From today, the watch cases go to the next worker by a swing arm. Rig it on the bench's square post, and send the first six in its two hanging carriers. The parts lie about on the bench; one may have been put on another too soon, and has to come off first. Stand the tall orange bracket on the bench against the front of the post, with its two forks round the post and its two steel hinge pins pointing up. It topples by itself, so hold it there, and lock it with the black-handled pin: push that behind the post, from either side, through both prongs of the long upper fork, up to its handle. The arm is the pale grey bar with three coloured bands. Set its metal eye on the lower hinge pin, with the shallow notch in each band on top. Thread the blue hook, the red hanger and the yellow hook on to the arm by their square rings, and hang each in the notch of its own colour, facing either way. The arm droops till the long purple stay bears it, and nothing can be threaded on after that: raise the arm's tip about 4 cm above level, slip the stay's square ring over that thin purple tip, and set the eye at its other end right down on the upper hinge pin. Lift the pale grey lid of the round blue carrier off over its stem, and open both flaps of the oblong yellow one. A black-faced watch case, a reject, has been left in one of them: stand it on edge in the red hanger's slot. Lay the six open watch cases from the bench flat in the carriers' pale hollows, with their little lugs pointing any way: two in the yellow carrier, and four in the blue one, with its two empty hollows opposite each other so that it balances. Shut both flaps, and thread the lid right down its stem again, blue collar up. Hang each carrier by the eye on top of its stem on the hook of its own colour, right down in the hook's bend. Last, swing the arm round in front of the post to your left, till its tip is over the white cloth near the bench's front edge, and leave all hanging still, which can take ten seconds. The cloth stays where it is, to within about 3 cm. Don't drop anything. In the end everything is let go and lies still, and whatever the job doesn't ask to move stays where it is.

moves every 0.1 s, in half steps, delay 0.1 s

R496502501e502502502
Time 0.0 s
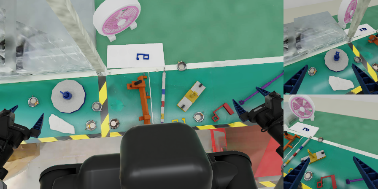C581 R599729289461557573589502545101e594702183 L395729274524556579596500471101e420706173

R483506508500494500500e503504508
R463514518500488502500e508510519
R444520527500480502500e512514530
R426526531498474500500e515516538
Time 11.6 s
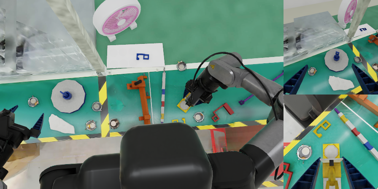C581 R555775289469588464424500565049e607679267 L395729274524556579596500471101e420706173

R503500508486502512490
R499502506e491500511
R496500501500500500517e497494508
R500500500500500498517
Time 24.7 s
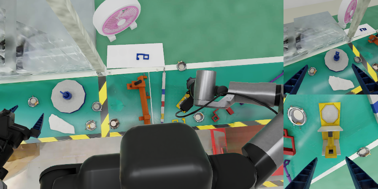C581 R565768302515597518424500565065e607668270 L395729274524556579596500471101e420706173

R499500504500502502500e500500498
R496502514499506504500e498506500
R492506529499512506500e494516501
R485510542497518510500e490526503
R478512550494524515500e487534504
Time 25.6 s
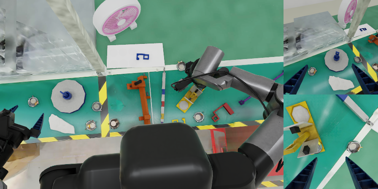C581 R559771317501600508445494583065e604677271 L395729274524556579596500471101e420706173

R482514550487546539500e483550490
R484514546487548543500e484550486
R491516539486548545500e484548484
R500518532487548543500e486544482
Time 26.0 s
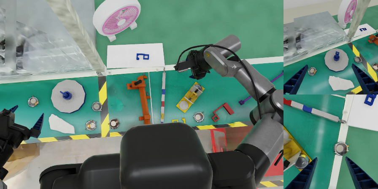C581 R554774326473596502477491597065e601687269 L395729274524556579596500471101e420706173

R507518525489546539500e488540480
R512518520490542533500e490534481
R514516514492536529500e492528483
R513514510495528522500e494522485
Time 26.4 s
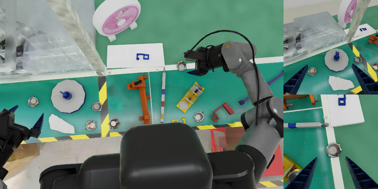C581 R555777332448585508512497599065e598694265 L395729274524556579596500471101e420706173

R510510503497518512500e497514492
R502504500497506506500e498506498
hold
hold
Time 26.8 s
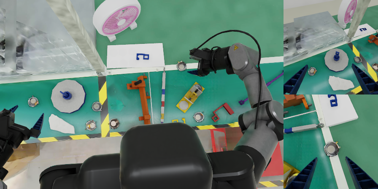C581 R557778332444582511519500598065e598697264 L395729274524556579596500471101e420706173

hold
hold
R492510503
R485518504
R481524504
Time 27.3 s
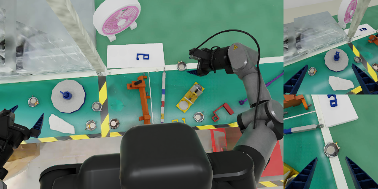C581 R556779333444582511519500598065e596697264 L395729274524556579596500471101e420706173

R483524504
R488518502
R488516502
R488520502502502498500
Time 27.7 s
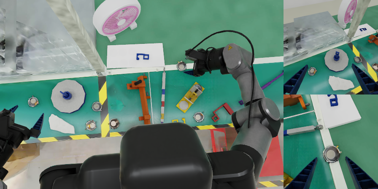C581 R552783333444582511519500598065e592699266 L395729274524556579596500471101e420706173

R484524502
R482526500
R488520500
R496508501500500500460
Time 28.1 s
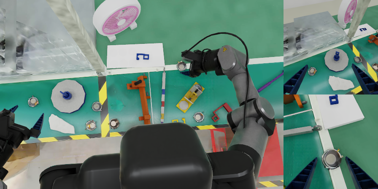C581 R549787334444582512520499598065e590700267 L395729274524556579596500471101e420706173

R502502500500500500460
R500500500500500500460
R500500500500500500460
R500500500500500500460
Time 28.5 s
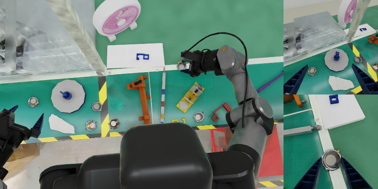C581 R549788334444582512520499598043e589701267 L395729274524556579596500471101e420706173

R500500500500500500460
R500474500
R500450500
R506440501
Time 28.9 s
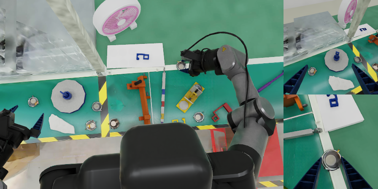C581 R548784334443582512520500598043e591700266 L395729274524556579596500471101e420706173

R506442499
R504466501
R504490501
R504502499
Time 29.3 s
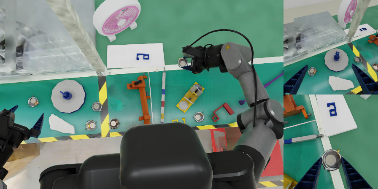C581 R549775334444582512520499598043e596697264 L395729274524556579596500471101e420706173

R504502499
R504502499
R504500499
R504500499
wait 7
R496500498500496498490e498500502
R489500493507482495490e497496506
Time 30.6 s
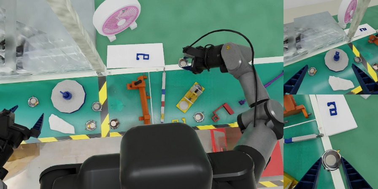C581 R549775334444582511519499598043e597697264 L395729274524556579596500471101e420706173

R475496489513464490490e497492512
R466496482518448486490e494488517
R463494475522434483490e494484519
R464496467525424479490e493482521
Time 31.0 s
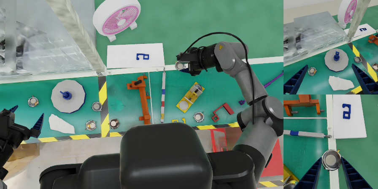C581 R545775330449586504489489599043e596695267 L395729274524556579596500471101e420706173

R466496463527416479490e493478521
R471498458527410479490e493476523
R481500455525408479490e491476523
R487502456521408480490e491476523
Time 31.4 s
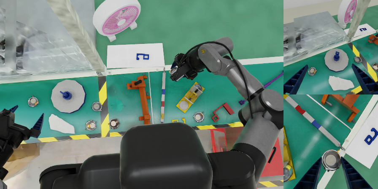C581 R539775322464593493431478569043e594691271 L395729274524556579596500471101e420706173

R497502457517412480490e489476523
R503502462514420482490e492476519
R506500467510430485490e494478515
R510500471508442487490e497482512
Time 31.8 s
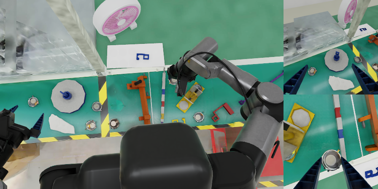C581 R539776313483598488402484512043e593686275 L395729274524556579596500471101e420706173

R510500481505456491490e497486508
R505500489503474494490e497492506
R502498498500492498490e500496502
hold
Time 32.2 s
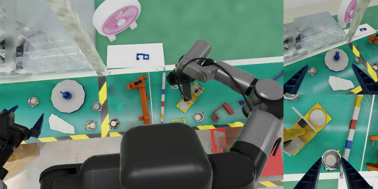C581 R541776309492599487402490485043e592684276 L395729274524556579596500471101e420706173

hold
hold
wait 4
R497504494500492498490e498500502
R493510479503470494490e489500507
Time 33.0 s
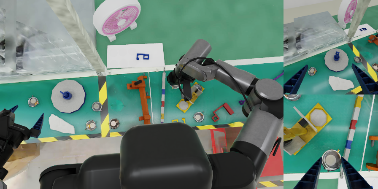C581 R541776309493599487402491484043e591684277 L395729274524556579596500471101e420706173

R489518456504440486490e480498514
R489522440505414480490e467496520
R494522433503394478490e461492523
R505518432501384474490e456488527
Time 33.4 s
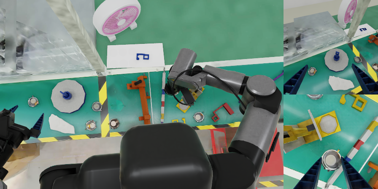C581 R540780301509599491421501439043e587683280 L395729274524556579596500471101e420706173

R516514438500378472490e452486526
R525508445496376471490e453482524
R534502454496382469490e455480522
R535496466496394471490e457482519
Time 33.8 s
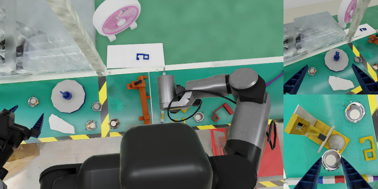C581 R544782288532594511509509401043e577680285 L395729274524556579596500471101e420706173

R534492474493412473490e464484516
R530492484495436479490e472486511
R517494490498462488490e483490506
R509498495499484494490e492496503
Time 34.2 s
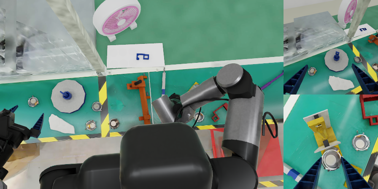C581 R549781285537590524553501415043e572677287 L395729274524556579596500471101e420706173

hold
hold
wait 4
R502512502
R503522506
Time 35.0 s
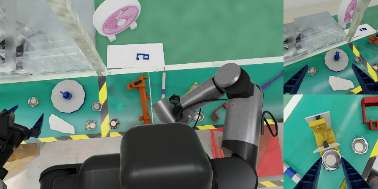C581 R550781285537589526557500418043e571677288 L395729274524556579596500471101e420706173

R507526509
R505520505
R504514501e514526488
R506508503e522522487
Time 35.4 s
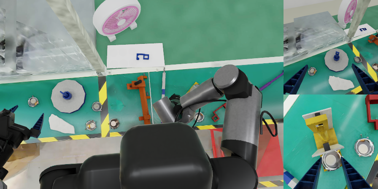C581 R551785286537589526558500418043e571679287 L395729274524556579596500471101e420706173

R513504506
R511500507502504500514
R503500504502502500507
R502500502500502500505
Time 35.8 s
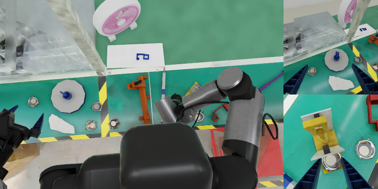C581 R552786287537589526557500418048e574681285 L395729274524556579596500471101e420706173

hold
hold
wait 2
R501502506
R500504512
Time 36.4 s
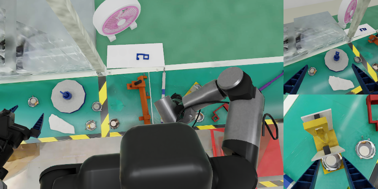C581 R552786287537589525557500418050e574681285 L395729274524556579596500471101e420706173

R495502507
R488500498
R483498494e495516495
R485500494e497516496
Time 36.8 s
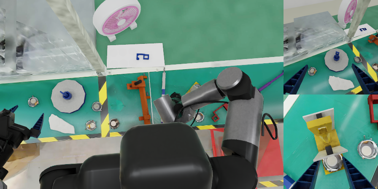C581 R551786288537589525557500418050e573682285 L395729274524556579596500471101e420706173

R499502494
R511500495
R519500492
R521500493
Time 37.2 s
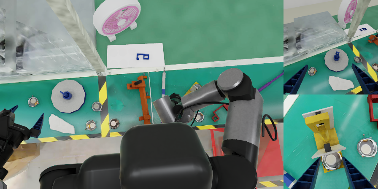C581 R551786287537589525557500418050e574683285 L395729274524556579596500471101e420706173

R509500491
R495500489
R490502487
R486502486
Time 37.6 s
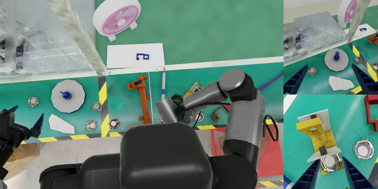C581 R552786286537589525556500417050e575683284 L395729274524556579596500471101e420706173

R491500491
R495500495
R494456497
R488412498
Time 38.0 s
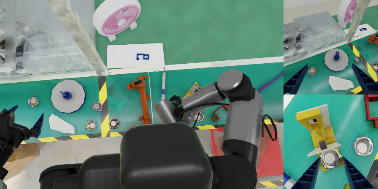C581 R551784284538589524556499417050e574682285 L395729274524556579596500471101e420706173

R487436508
R493478509
hold
hold
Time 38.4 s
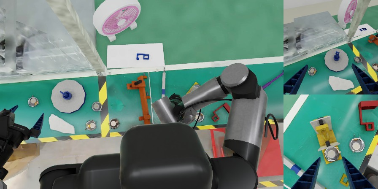C581 R549776285537589525557500418050e575677287 L395729274524556579596500471101e420706173

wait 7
R498500500e502500498
R495502495494498503500e513504496
R489502489487494506500e530510488
R486502486484494512500e545514481
R484500486482494516500e553514477
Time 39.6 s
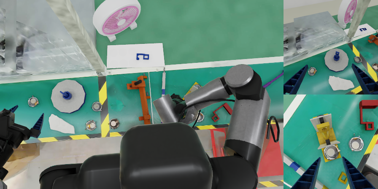C581 R548776283534592521560497420050e579678285 L395729274524556579596500471101e420706173

R489498495484492516500e560514469
R496494501486492516500e565514464
R503490508488490517500e568510458
R512484516490488515500e566506456
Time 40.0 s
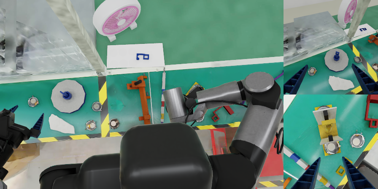C581 R547774283522597513567495426050e591680279 L395729274524556579596500471101e420706173

R522482521494488513500e562500455
R529482526499490510500e556496457
R533482526501490506500e547494460
R529484524501490506500e539494465
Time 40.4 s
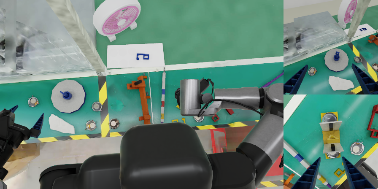C581 R552770289513598512575498434050e603679270 L395729274524556579596500471101e420706173

R526486517501492504500e530494474
R517492510e516496484
R504498502e505500495
hold
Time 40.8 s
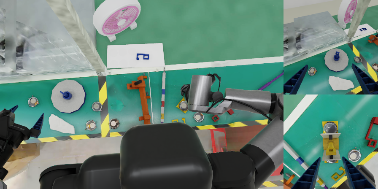C581 R556768291511599513577499437050e608678266 L395729274524556579596500471101e420706173

hold
hold
hold
R500512502500500500480
R501524504500500500480
